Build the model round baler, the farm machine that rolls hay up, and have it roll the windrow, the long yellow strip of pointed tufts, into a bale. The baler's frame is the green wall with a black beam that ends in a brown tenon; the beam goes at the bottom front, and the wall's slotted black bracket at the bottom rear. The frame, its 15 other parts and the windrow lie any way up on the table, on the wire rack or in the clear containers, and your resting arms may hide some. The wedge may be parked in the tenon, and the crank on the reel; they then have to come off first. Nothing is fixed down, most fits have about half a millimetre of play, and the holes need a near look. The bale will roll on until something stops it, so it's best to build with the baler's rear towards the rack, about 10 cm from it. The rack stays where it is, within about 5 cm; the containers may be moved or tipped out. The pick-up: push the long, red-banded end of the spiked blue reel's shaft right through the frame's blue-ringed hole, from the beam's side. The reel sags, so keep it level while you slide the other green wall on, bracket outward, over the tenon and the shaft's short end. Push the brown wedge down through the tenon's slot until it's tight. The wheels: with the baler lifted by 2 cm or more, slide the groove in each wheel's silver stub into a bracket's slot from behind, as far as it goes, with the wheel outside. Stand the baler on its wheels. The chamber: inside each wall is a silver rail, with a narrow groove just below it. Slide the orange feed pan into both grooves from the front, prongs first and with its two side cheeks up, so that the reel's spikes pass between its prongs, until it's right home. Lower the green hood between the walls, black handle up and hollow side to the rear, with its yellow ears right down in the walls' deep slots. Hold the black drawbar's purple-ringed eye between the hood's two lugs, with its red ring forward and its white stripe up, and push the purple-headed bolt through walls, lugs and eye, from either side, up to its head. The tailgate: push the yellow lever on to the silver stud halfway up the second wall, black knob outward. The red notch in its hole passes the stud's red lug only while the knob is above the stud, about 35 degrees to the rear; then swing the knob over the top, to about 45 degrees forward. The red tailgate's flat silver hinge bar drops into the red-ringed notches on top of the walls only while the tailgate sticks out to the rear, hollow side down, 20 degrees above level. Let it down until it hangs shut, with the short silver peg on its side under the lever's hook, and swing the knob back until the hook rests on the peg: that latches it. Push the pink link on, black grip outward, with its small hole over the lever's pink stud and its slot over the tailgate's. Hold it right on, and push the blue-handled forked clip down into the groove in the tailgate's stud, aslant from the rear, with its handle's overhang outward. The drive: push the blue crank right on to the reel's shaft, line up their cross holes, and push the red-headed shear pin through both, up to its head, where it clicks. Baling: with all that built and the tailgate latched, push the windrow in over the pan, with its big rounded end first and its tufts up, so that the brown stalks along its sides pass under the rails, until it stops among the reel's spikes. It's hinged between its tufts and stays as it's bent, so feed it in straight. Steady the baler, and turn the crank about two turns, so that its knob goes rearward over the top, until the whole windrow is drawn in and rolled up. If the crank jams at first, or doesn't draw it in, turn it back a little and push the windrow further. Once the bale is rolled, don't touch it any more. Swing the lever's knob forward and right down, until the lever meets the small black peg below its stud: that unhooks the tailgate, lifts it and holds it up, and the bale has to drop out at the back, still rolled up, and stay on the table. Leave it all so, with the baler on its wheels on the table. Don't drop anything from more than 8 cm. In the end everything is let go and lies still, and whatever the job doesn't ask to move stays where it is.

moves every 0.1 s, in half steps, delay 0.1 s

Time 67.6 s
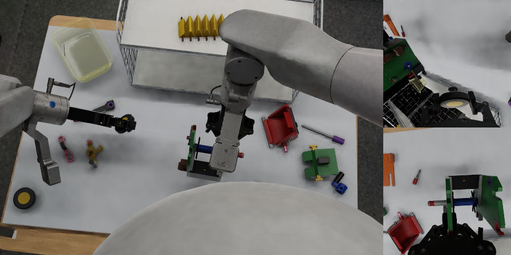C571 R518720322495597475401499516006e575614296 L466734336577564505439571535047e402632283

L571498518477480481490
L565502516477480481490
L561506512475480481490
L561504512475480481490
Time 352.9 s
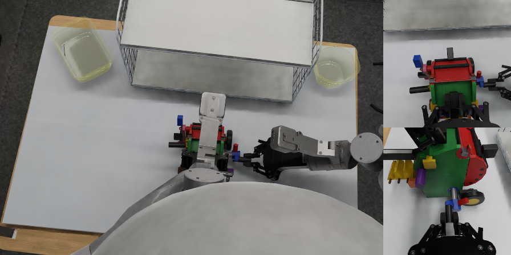C571 R531745319417556509508496600011e604657254 L507725317504585552600500491014e440678239

R501490518
R501492516
R503494516
R503496514
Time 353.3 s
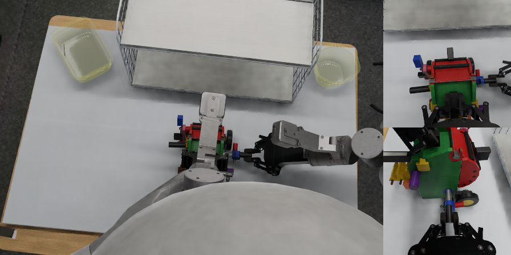C571 R531744322417555509508496600011e603657255 L507725317504585552600500491014e440678239

R503498512
R500502508
R498506506
R498506506
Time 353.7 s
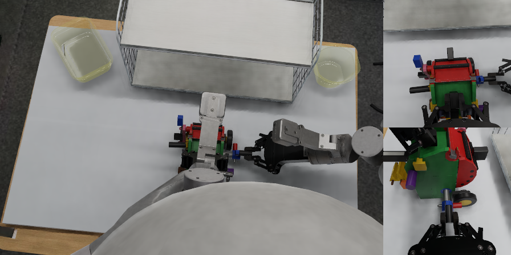C571 R531745323417555510508495600011e603657256 L508725317504585552600500491014e440678239

R500504504
hold
hold
hold
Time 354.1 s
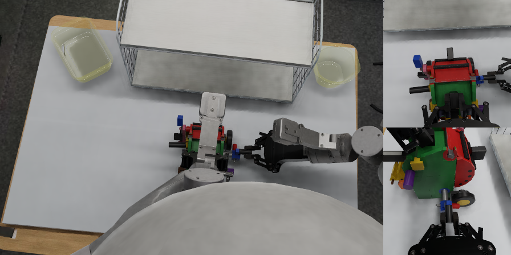C571 R531745323417555510509495599011e602658256 L508725317504585552600500491014e440678239

R500506506
R503508514
R503514512
R503518510
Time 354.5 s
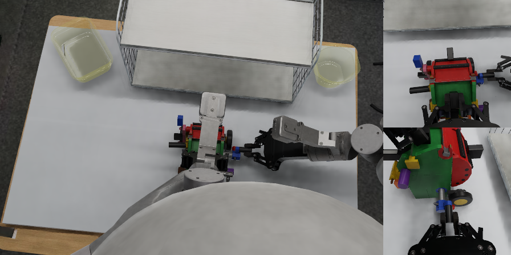C571 R531746325417555511509495599011e600658258 L508725317504585552600500491014e440678239

R502520504
R502522500
R502522494
R502524492
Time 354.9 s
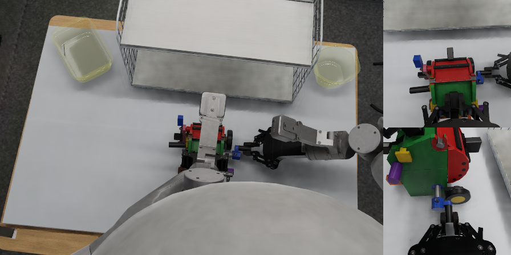C571 R531749326417554511510494599011e596660260 L508725317504585552600500491014e440678239

R501522486
R501522482
R501514486
R501512484
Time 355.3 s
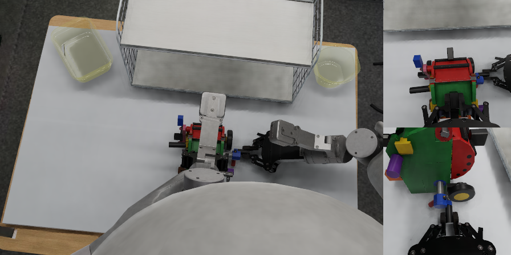C571 R531752325417554511510494599011e594661260 L508725317504585552600500491014e440678239

R501510482
R501512480
R501508478
R500504474
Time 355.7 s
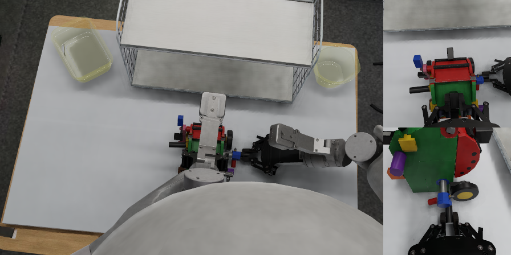C571 R531753323417554512510494599011e594661259 L508725317504585552600500491014e440678239

R501500478
R501500486
R502500492
R502502494
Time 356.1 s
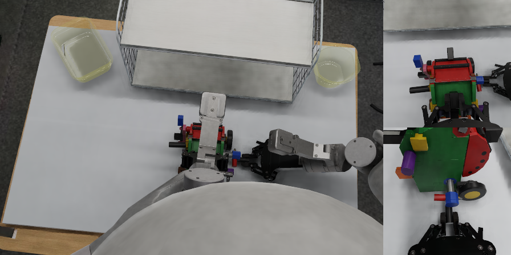C571 R531753321417555511510495599011e596661257 L508725317504585552600500491014e440678239

R502502494
R502502496
R502502496
R502502496
R502502496
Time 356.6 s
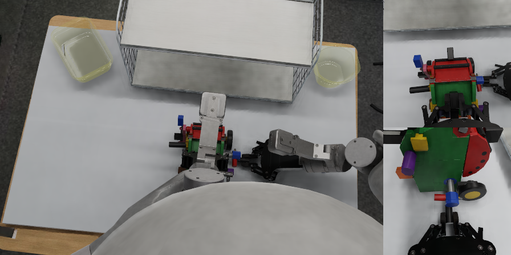C571 R531753321417555511509495599011e597661257 L508725317504585552600500491014e440678239

hold
hold
hold
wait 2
R500498492
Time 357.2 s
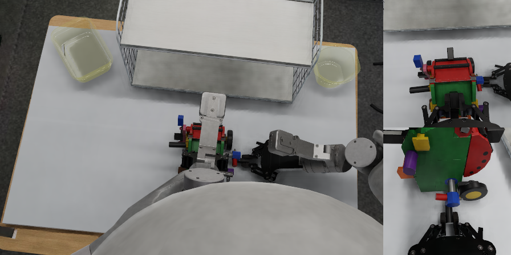C571 R531753320417555511509495599011e597661257 L508725317504585552600500491014e440678239

R497496484
R497488484
R497484486
R498480492
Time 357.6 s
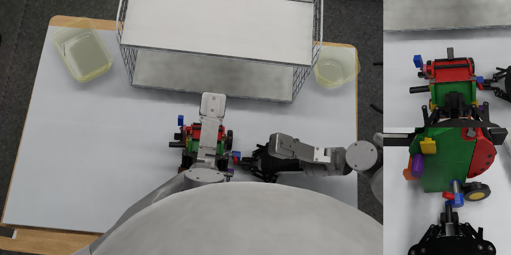C571 R530752318417555511509495599011e600660255 L508725317504585552600500491014e440678239

R498476498
R498478504
R498480508
R497480512
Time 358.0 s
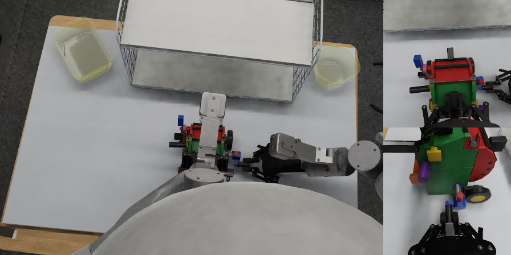C571 R531749317417556510509495600011e603659253 L508725317504585552600500491014e440678239

R497480514
R497480518
R497482520
R497482520
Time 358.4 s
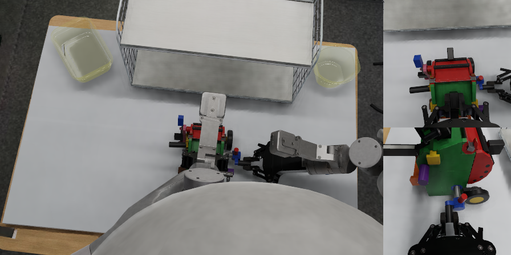C571 R531747318418556509508496600011e604658253 L508725317504585552600500491014e440678239

R497482520
R499480524
R500480526
R500482526
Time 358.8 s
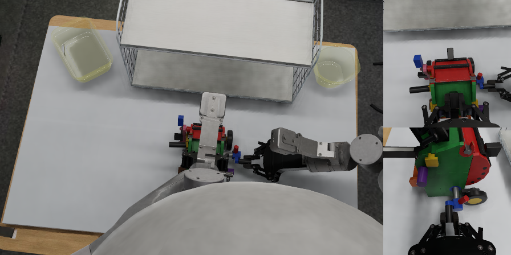C571 R531746318418556508507496600011e604658254 L508725317504585552600500491014e440678239

R502484526
R502486528
R502488526
R503492522
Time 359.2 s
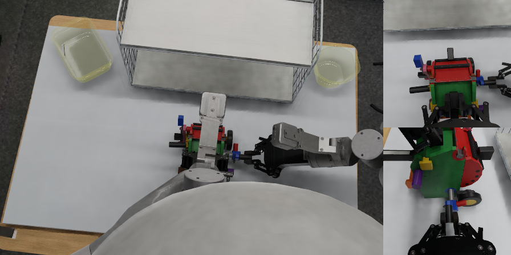C571 R531745321417555509507496600011e603657255 L508725317504585552600500491014e440678239

R503496516
R501502512
R499506510
R498506508
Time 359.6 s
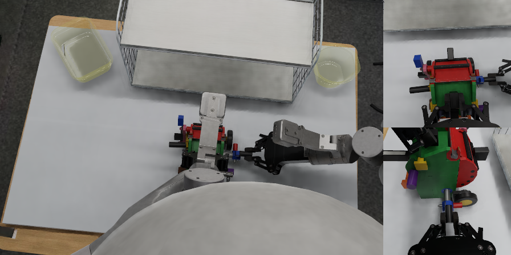C571 R531745322417555509508495600011e603657256 L508725317504585552600500491014e440678239

R498504506
R498504504
R498502502
hold
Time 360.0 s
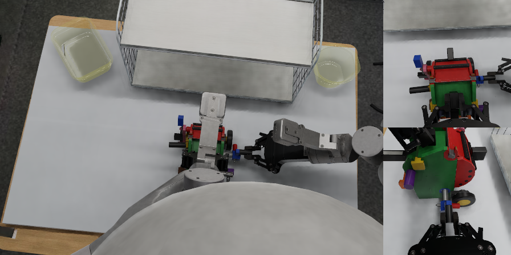C571 R531745323417555510508494600011e602658256 L508725317504585552600500491014e440678239

hold
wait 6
R500504508
R501508514
R501514516
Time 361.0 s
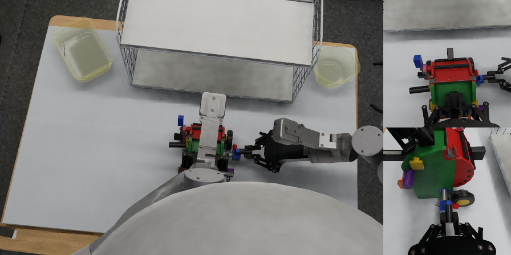C571 R531745324417555510509494599011e601658257 L508725317504585552600500491014e440678239

R501518512
R500520506
R500522502
R500522496
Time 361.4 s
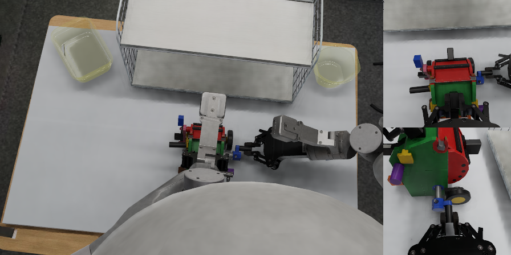C571 R532749326417555511509494599011e597659259 L508725317505585552600500491014e440678239

R498522494
R497520488
R497518486
R498508492
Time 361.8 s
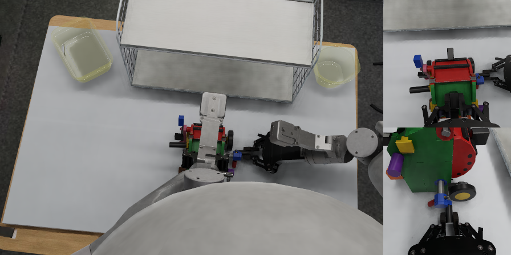C571 R531753324417555510509495599011e594661260 L508725317505585552600500491014e440678239

R498504496
R498504494
R497506490
R497502488
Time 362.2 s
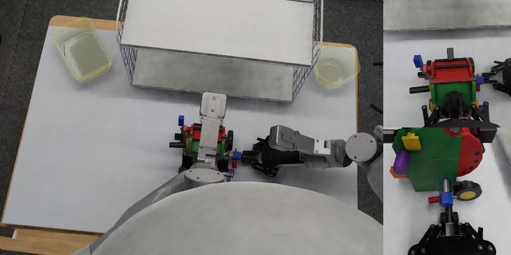C571 R531754323417555510509495599011e594661259 L508725317505585552600500491014e440678239

R499500484
R499498486
R500498492
hold
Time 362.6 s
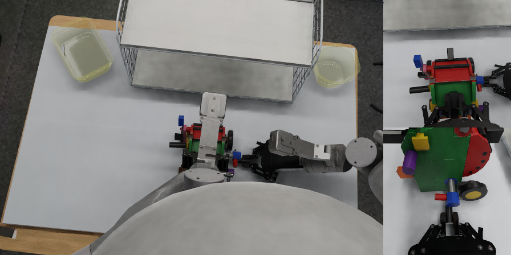C571 R531753320417555510509495599011e596661257 L508725317505585552600500491014e440678239

hold
hold
hold
R500500494 L498500500500500500514
R499498488 L500498500500500500508
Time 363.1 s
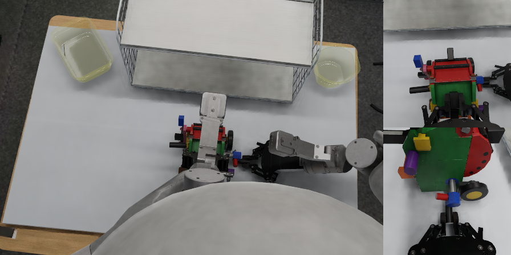C571 R531753320417555510509495599011e597661257 L508725317505585552600500491014e440678238

R499492486 L500488496500500500505e519504475
R499488488 L496474496e524504463
R502486492 L497464486
R502484496 L493456484
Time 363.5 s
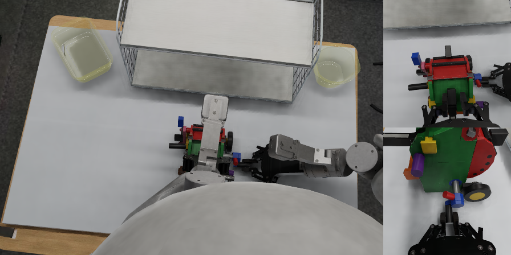C571 R531752317417555510509495599011e600660254 L508723315505586551599500490021e443678234

R502490500 L484462499497498486500e506498462
R502494504 L473472516492496472500e490496465
R500496504 L455480525488492469500
R500496504 L448480529490494469500
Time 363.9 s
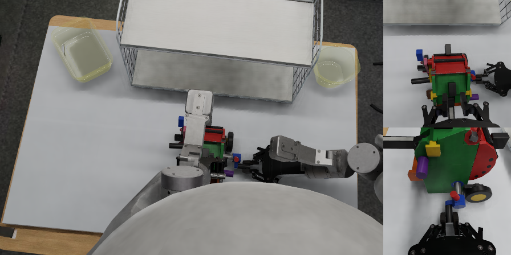C571 R531751316417555510508495600011e602660253 L506718313517587545599486491021e442678228

R500496504 L444482531492494468491
R500498506 L442486529492496470490
R500498506 L442490529490496471489
R500498504 L442496529490494473494e423476516
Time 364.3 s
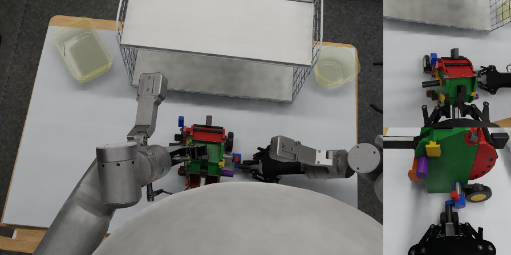C571 R531751316417555510509495600011e602660253 L498716317539584538592461494011e432675227

R500498504 L445504527490494473491e415470521
R500498504 L446506529491496475495
L456510529490496473500
L462514528490496471500e451476521
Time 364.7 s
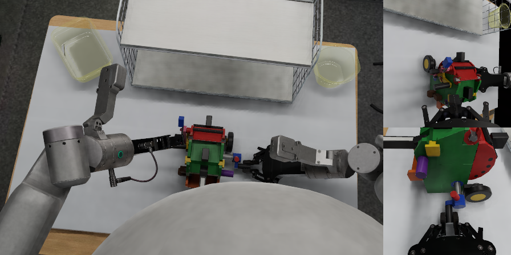C571 R531751317417555510509495599011e602660253 L490717321557576531580440501000e419671229

L473522526490496471500e454476529
L477526523491498477500
L489520515493498484500
L495514514497498490500
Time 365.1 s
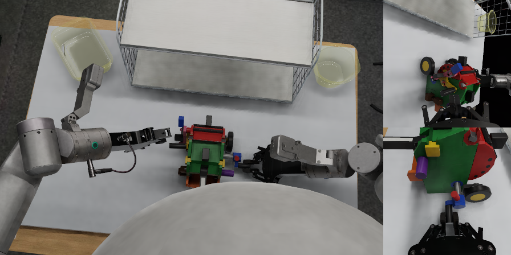C571 R531751317417555510509495599011e602660253 L486721324571565526565425508000e413667233

L503510512498500492500e479488523
L505510510498500492500e475484525
L499510510500500496500
L501508510500500494500
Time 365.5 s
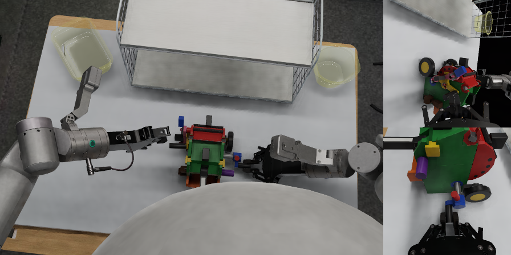C571 R531751317417555510509495599011e602660253 L487724325576560525560420510000e411666237

L503506512500498492500
L505508510500498494500
L502504508e487490517
L500498508e483488517
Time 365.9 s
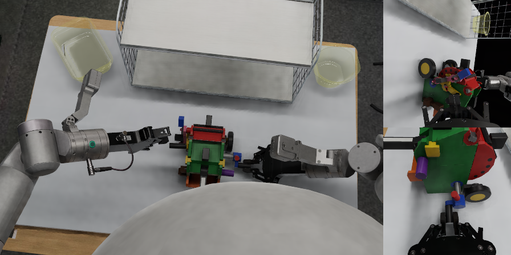C571 R531751317417555510509495599011e602660253 L488726325579556524555417512000e411666238

L494498508
L498496506
L498494508
L498494508
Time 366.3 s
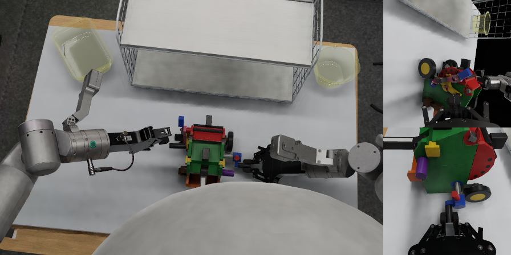C571 R531751317417555510509495599011e602660253 L488726325579556524555418512000e409665239

L498496506
L498498504
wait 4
L510508503
L522514507
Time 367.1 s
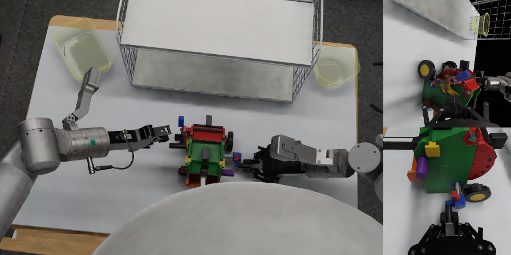C571 R531751317417555510509495599011e602660253 L488726326579557525556418511000e409665240

L526518496
L517516489
L509512477e492494494
L502510468e485490487
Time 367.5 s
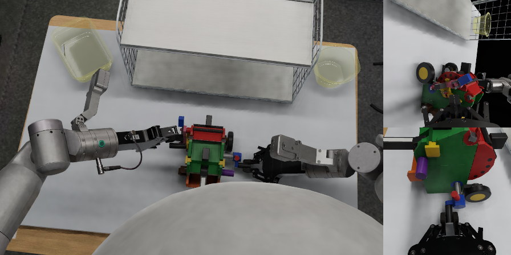C571 R531751317417555510509495599011e602660253 L492728326578557526556418511000e411666240

L498512464
L500516466
L500522470
L500528470
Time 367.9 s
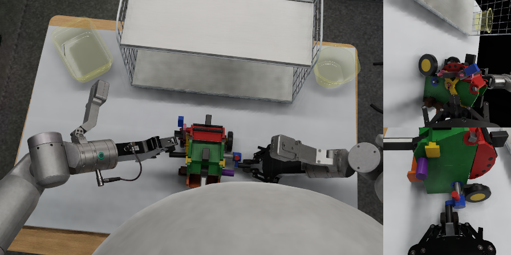C571 R531751317417555510509495599011e602660253 L491730321578556526556418511000e409665237

L501534476
L499536480
L499536488
L502536492
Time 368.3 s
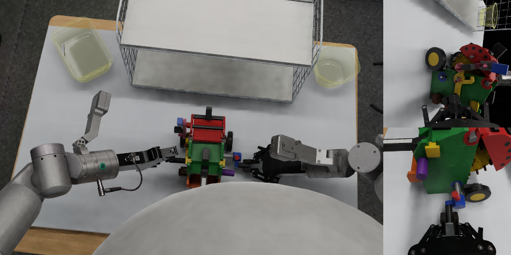C571 R531751317417555510509495599011e602660253 L491736318579556525556418511000e409665236

L502532500
L502528504
L504522502
L506516502
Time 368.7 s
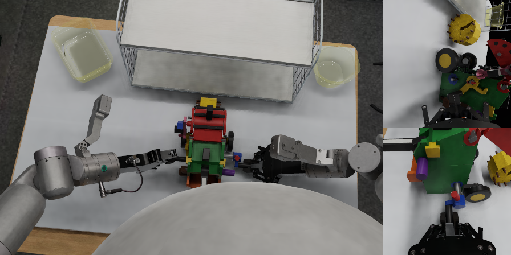C571 R531751317417555510509495599011e602660253 L491742319578557526556418511000e411667238

L506514502
L506514502
L506512500
L506512502
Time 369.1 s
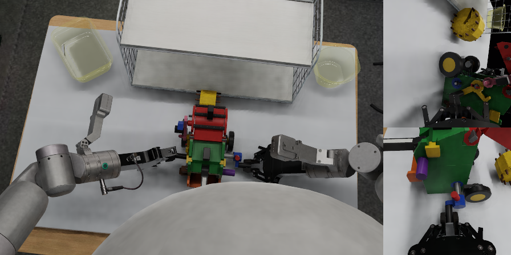C571 R531751317417555510509495599011e602660253 L491743320578556526556418511000e413667240

L506512502
L506510500
L506508496
L506508492
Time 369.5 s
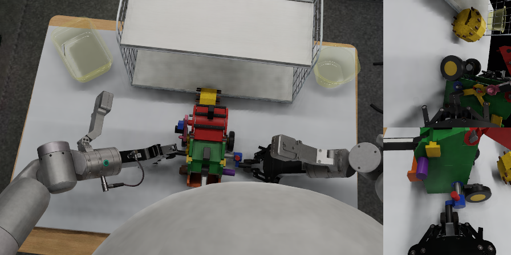C571 R531751317417555510509495599011e602659253 L491744322578556526556418511000e413668242

L505508490
L505506490
L506506492
L506506492
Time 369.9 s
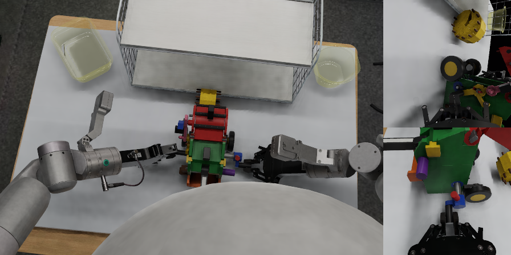C571 R531751317417555510509495599011e602660253 L491744322579556526556418511000e413668242

L506506492
L505508490
L505508490
L505506490
L506506492
L506506492
L505506490
L504506496
L502504502
L494498500
L488494497500500500500
L488496497
L490496495
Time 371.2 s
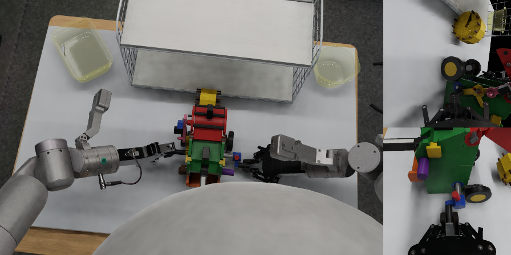C571 R531751317417555510509495599011e602660253 L489744323578557526556418511000e413667242

L490494495
L490494495
L492494492
L492494492
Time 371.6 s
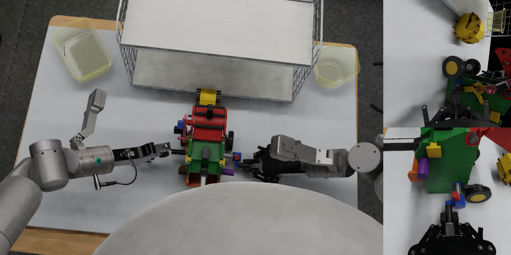C571 R531751317417555510509495599011e602660253 L487743323578557526556418511000e411666241

L492496492
L496498494
L500500494
L502500496
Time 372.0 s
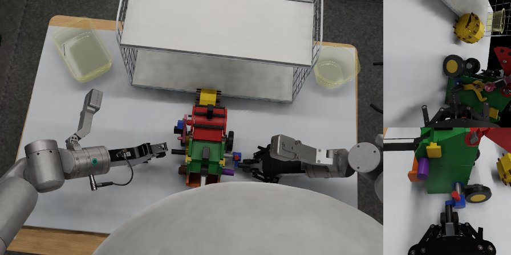C571 R531751317417555510509495599011e602660253 L486742322578557526556418511000e410666241

L502500496
L502500496
L502500496
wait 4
R500500500500500500514 L490492497500500500540
R500500500500500500508 L480486495500500500540
R508494498500500500505 L463478492500500500532
R516488497 L457470488500500500513
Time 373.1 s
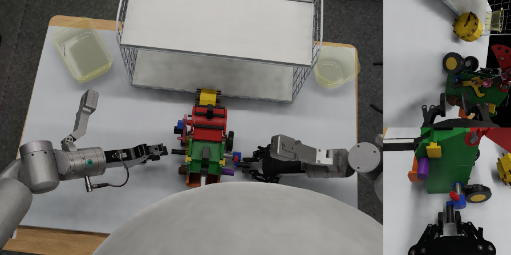C571 R531750317417555510509495599019e602659253 L483740321579556526555417511032e408664239

R524486497 L453470485
R528486496 L455470485
R518490497 L471482490
R522486497 L488494497
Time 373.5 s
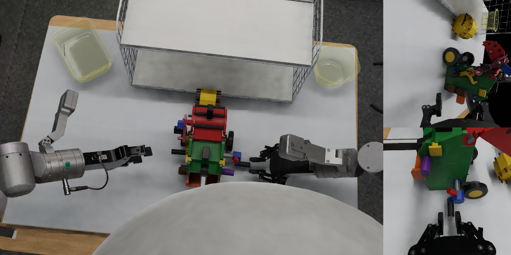C571 R535748316417555510509495599019e605658252 L475734318579556526555418511040e402659236

R526482496
R526486498
R520488499500500498521
R518486497500500500521
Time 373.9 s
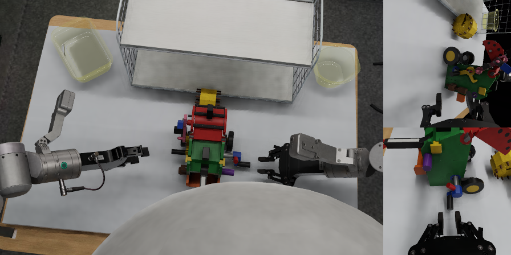C571 R539745316417555510509495599022e608656251 L474734318578556526556418511040e401658236

R518488499500500500515
R516490499
R512490499
R512490499
